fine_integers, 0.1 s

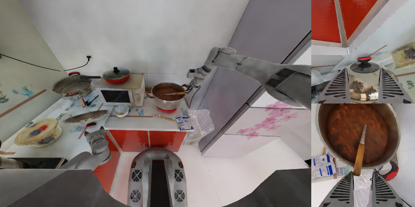R 559 -278 253, 34 15 -93, 94 -14 32, 54. L 262 490 85, 63 64 -44, -59 76 27, 91. Base. Camera -102 24 684, 75 -1 -67, 0 -100 1
55942,-27784,25325,22206,19793,5436,5396,26188,49017,8485,-5123,20275,6821,9098,0,0,0

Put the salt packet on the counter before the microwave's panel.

55801,-27571,25696,22119,19880,5444,5522,26186,49017,8484,-5145,20269,6834,9177,-10,6,-2
